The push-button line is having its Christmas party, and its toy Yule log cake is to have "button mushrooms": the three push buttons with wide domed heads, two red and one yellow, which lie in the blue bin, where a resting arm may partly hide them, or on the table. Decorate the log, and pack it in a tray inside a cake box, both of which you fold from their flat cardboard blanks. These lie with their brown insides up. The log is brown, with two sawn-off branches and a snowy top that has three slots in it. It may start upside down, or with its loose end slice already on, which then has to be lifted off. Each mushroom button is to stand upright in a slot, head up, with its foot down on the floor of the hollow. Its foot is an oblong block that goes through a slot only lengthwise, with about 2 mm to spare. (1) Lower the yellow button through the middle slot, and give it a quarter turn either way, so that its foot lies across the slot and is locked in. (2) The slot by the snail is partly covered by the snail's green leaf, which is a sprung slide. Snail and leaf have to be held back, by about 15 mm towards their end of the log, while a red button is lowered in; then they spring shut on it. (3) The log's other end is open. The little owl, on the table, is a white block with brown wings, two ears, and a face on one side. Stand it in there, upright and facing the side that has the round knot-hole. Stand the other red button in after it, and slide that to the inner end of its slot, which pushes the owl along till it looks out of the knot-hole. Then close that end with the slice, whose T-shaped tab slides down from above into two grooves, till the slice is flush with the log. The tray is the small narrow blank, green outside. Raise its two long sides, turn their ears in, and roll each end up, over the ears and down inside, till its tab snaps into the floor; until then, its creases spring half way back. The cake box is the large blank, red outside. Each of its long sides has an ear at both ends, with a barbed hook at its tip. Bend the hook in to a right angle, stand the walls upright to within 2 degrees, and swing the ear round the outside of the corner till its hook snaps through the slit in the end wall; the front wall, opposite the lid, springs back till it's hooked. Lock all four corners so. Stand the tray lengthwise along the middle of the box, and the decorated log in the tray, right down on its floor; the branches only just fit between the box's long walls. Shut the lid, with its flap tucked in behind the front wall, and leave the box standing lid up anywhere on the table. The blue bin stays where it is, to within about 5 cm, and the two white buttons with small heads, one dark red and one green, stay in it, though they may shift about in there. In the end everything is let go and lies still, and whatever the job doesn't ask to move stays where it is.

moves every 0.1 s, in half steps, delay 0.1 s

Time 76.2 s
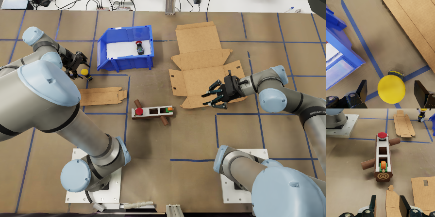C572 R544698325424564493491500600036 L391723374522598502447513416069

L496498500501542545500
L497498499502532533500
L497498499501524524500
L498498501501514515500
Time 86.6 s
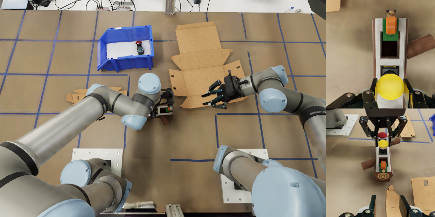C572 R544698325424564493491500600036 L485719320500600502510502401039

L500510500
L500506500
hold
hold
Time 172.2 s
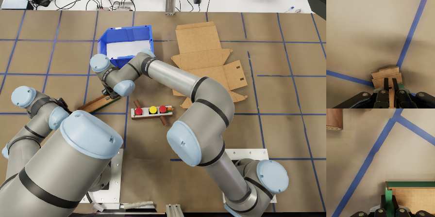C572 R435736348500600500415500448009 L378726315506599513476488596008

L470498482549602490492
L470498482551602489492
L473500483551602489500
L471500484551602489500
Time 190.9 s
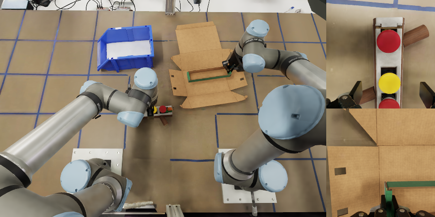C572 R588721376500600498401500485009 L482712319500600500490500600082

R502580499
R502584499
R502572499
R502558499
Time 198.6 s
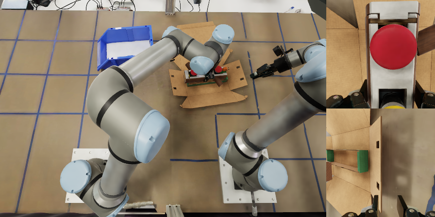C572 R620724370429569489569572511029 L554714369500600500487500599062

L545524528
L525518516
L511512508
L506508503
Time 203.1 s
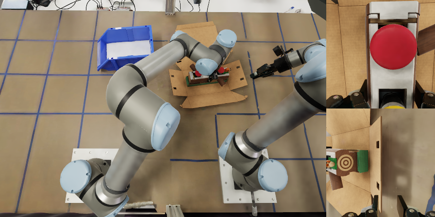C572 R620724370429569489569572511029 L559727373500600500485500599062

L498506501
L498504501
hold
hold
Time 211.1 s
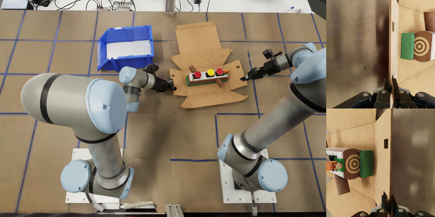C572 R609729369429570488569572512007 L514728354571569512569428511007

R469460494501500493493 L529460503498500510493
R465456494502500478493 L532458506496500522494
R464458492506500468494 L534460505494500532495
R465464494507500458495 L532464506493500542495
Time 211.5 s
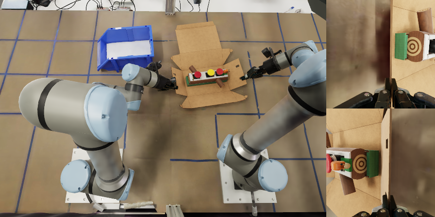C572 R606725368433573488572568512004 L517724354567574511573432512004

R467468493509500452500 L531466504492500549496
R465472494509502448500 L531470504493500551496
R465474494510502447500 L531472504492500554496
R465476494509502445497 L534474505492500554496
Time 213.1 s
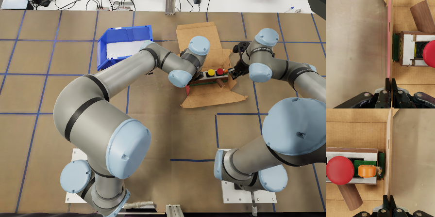C572 R592719366499600499598501517004 L531717356501600500599499516004

hold
hold
hold
hold
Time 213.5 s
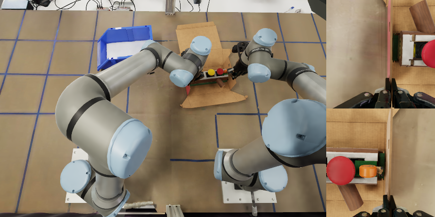C572 R592718366500600500599500517004 L531717356500600500599500516004

R498498492 L495500491
R494500485 L493500483
R486500465 L485500463
R479500448 L477498444
R473500433 L471498429500498500496
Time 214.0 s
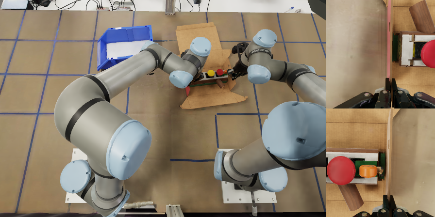C572 R591718363500600500599500517004 L530718354500600500599500516004

R471500425 L469498419
R472502426 L470498423
R473502433 L471498429
R479502448 L477498444
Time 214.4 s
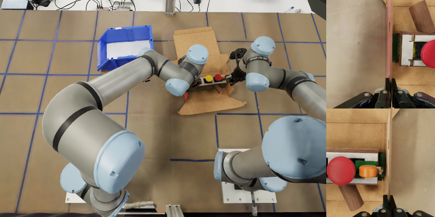C572 R587718354500600500599500517004 L526717345500600500599500517004

R486502460 L482498457
R491500475 L488498473
R494500485 L493498483
R498500492 L495498491
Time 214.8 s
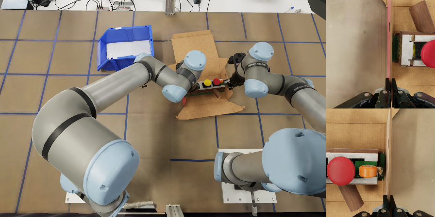C572 R585718350500600500599500517004 L525717340500600500599500517004

L497500495
hold
hold
hold
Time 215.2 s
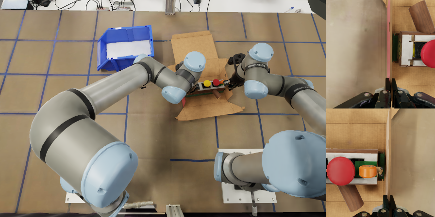C572 R585718349500600500599500517004 L524717339500600500599500517004

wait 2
R500500500500498496497 L503500501500500504496
R497500499501498493497 L505500502498500508496
R493502499502498487497 L508500502499500514496
R487502500504498482497 L512502505496500518496
R487502500504500482497 L514502504498500517496
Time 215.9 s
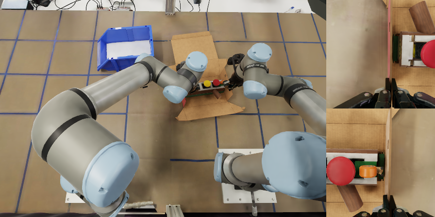C572 R585718349503600500598497518004 L525717339497600499599504517004

R487502498503500485497 L511502503497500515496
R490502498502500490497 L508500502498500510496
R493500499 L505500502499500507496
R496502500
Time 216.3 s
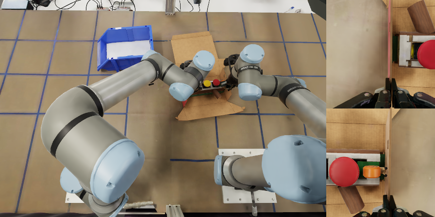C572 R584718349510600502598490518004 L526717340491600498598509517004

hold
hold
hold
hold
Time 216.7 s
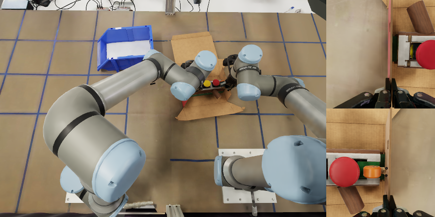C572 R583718349510599502598490518004 L526717340490599498598511517004

hold
hold
hold
R500498500500500500514 L500500500500500500514
R500498500500500500513 L500500500500500500512
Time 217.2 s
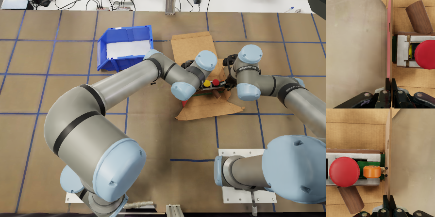C572 R583718349510599502598490518004 L526717340489599498598511517004

R500498500500500500513 L500500500500500500512
R500498500500500500513 L500500500500500500512
R502482499 L497484499500500500508
R502464499 L497468499
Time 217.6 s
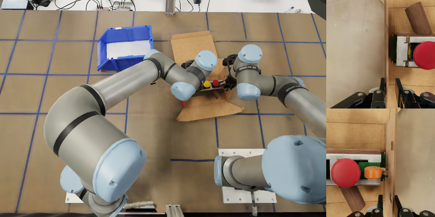C572 R583718349510599501598490518017 L526717340490599498598510517016

R502442512496512500500 L493444504500486500500
R503426528490526503500 L490426510502474499500
R505438556480552504500 L480436522504446498500
R505454579469574505500 L470450529505422497500
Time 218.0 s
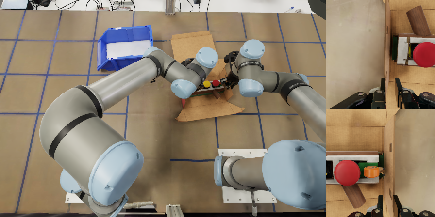C572 R583711351509600498599491512017 L526711340490599498597510523016

R507474598463590506500 L465468537508404498500
R506486610456600507500 L461480541510392497500
R507494616455606508500 L457488543510386497500
R506498619454610506500 L457492543510384497500
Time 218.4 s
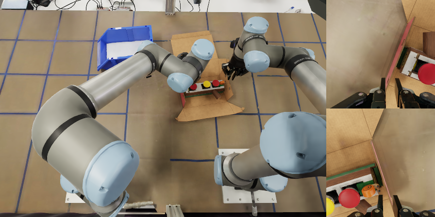C572 R584708363502598480597493476017 L522707345492600498580508559016

R507498621451608501500 L455494544510382497500
R507500621447606494500 L455494544510382497500
R508500622441602486505 L455494544507382496500
R508500622437598479505 L455496544507382496500
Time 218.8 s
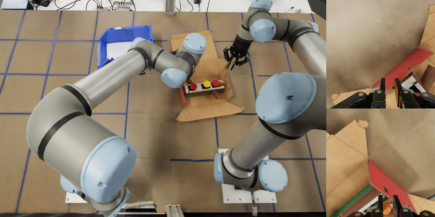C572 R584708378489592462577484438017 L517706350494600498543504590016

R509500620432596475509 L455496544504382495500
R508502618430594471509 L455496544504380495500
R506506610428594470508 L455496544504380495500
R506512601428592470507 L455496544504382495500
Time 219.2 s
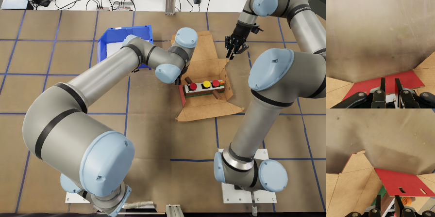C572 R585707392479580445545458421025 L512706356497600498494501600016

R505536595435582471500 L459496542503388496500
R505560590440570473500 L460496539503396496500
R505582570451554476500 L466496534503410496500
R504600550460540480500 L470496529504422498500
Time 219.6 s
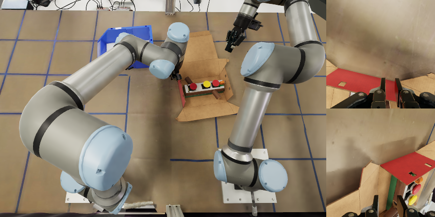C572 R585712404467567434513434426029 L507706361499600499451500587016

R503592532470528486500 L477496521502440499500
R503578519479520491500 L482498517502456499500
R503554510487512493500 L487498509500472500500
R503534505494506497500 L492498506500484500500
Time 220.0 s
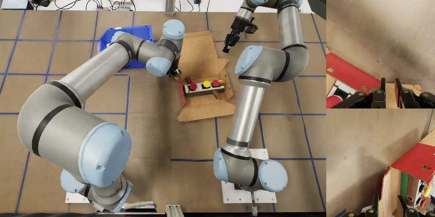C572 R585722408463561430501425434029 L505705363500600500432500573016

R504520503 L495500503500492500500
R503510501
R503506501
R503504501
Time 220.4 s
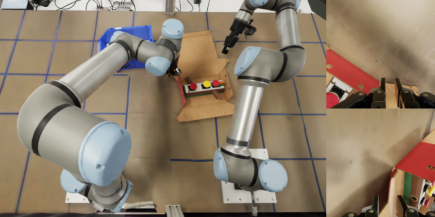C572 R585724408463561430500424435029 L504705363500600500429500571016

R503504501
hold
hold
hold
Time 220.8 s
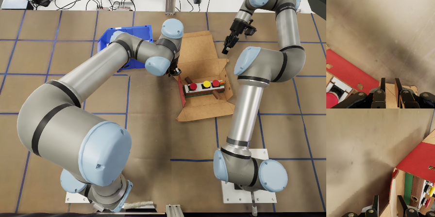C572 R586724408462561430500424435029 L504705364500600500429500570016

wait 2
R497502490
R495506482500502500500
R492516464
R487518450
R484522448
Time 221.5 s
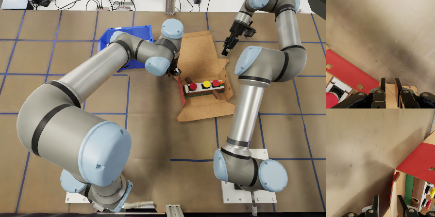C572 R585726405462560430500424435029 L504705364500600500429500570016

R482522449
R485516458
R485512467
R489506479
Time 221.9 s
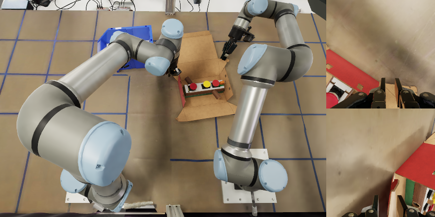C572 R584729400462560430499424435029 L504705364500600500429500571016

R491502487
R494498494500502500471
R496496497500502500471
R497496499500502500471
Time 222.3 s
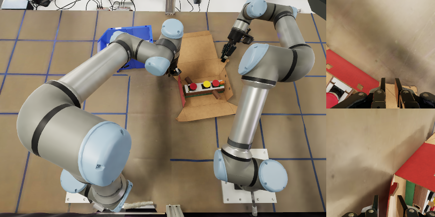C572 R583730398462560430499424435028 L504705364500600500429500571016

R497496499
R497496499500500500487
R498496501500500500493
R500496500500500500493
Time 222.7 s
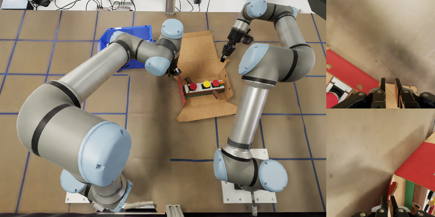C572 R583730398461560430499424435007 L504705364500600500429500571016

R500498500500500500493
hold
hold
hold
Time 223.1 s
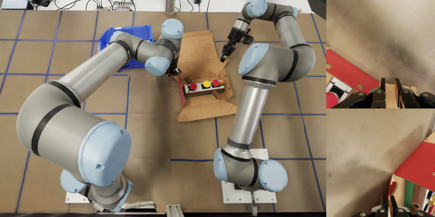C572 R583729398461560430499424435007 L504705364500600500429500571016

R501494497
R502486492
R504476482510500502493
R506466472520500503493
R506466469532500506494
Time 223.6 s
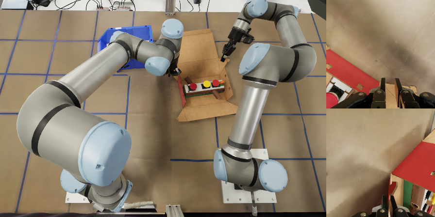C572 R583727397461562431499425434005 L504705364500600500429500571016

R506468468540500508495
R506472468548500509496
R506476468549500508496
R505480466552500509497
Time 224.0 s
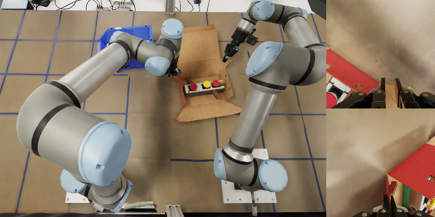C572 R584723394459571443501438422004 L504705364500600500429500571016

R505482466552500509497
R505484463552498509497
R505486463552498509497
R505488463552498509497
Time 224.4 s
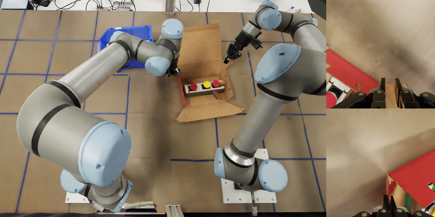C572 R584721390456580460503456410004 L504705364500600500429500571016

R506490465550500510497
R504494469545500508497
R504496473538500507497
R503498476532500506497
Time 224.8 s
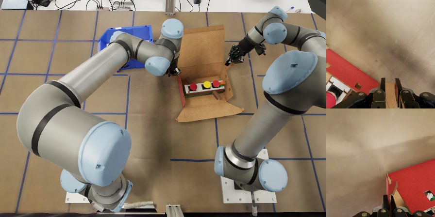C572 R585719386454585477504476403004 L504705364500600500429500571016

R504498478530500505497
R502500478528500506497
R502500478527500504497
R502500478527500504497
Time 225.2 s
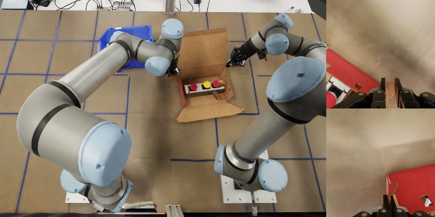C572 R585719384452587487504488401004 L504705364500600500429500571016

R502502478527500504497
R503502480527500504497
R503504480527500504497
R503504480525500505497
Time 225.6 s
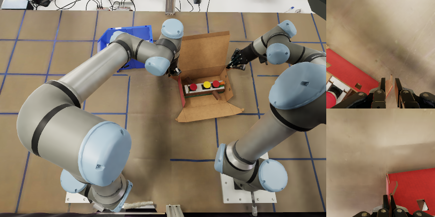C572 R586719381450587497504499400004 L504705364500600500429500571016

R504504482522500504497
R503504485518500504497
R502502487514500504497
R500502491508500502497
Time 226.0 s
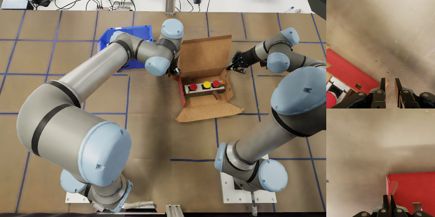C572 R586719380449586505504508400004 L504705364500600500429500571016

R499502494
R500504496
R500504496
R501504497
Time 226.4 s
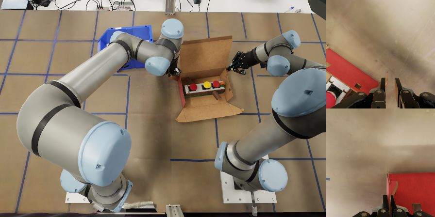C572 R586718379449585507504511401004 L504705364500600500429500571016

R501504497
hold
hold
hold
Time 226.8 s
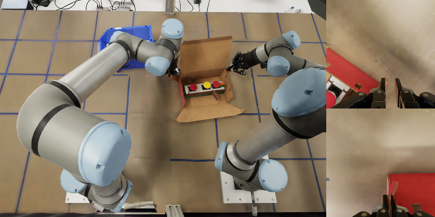C572 R586719379448585507504511401004 L504705364500600500429500571016

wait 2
R500500500500500500514
R500500500500500500512
R500500500500500500512
R500500500500500500512
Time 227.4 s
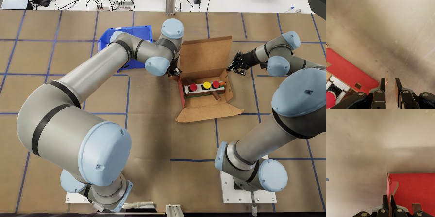C572 R586719379448585507504511401016 L504705364500600500429500571016

R509484500 L503508494
R517470498 L506518490
R530454497496510488500 L506518490
R542440498492522477500 L504516491
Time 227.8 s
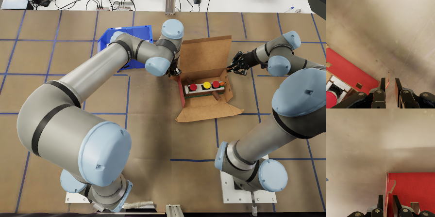C572 R587717378449586506504510401016 L504706363500600500429500571016

R544446497485540458500 L503510494
R542454498476556442500 L501506497
R537464501475564436500 L501504497
R532470501475566432500
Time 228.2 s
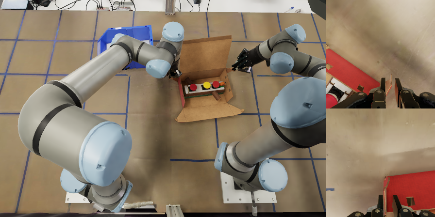C572 R592712378466594506489502401016 L505708362500600500429500571016

R529476503479560439500
R524478503483554446500
R517482502486540457500
R513486502490530469500
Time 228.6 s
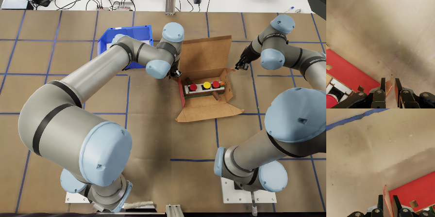C572 R596710378491600502465499406016 L505708362500600500429500571016

R507492501494520480500
R504494503496512488500
R501496502499506494500
hold
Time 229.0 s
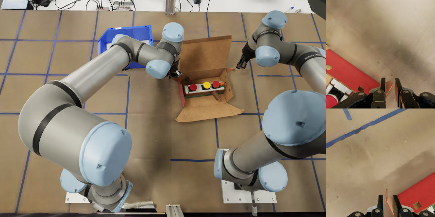C572 R597709378499600500458500409016 L505708362500600500429500571016

hold
hold
hold
hold
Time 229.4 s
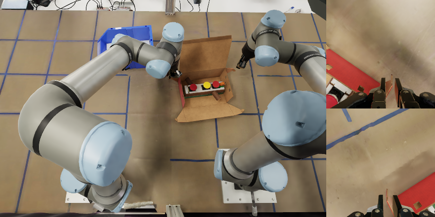C572 R597709378500600500457500410016 L505708362500600500429500571016

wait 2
R500506500 L499506503500502500500
R500512500 L499512503
R501530497498504501500 L499530507500504500500
R499548494 L498548508
R499558494498506501500 L498562508500504500500
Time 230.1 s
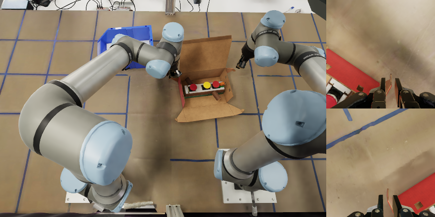C572 R596710378500600500457500410016 L505709363500600500430500571016

R499564494 L497568506
R499560494 L497562504
R500554496 L498556501
R500542496 L498544501
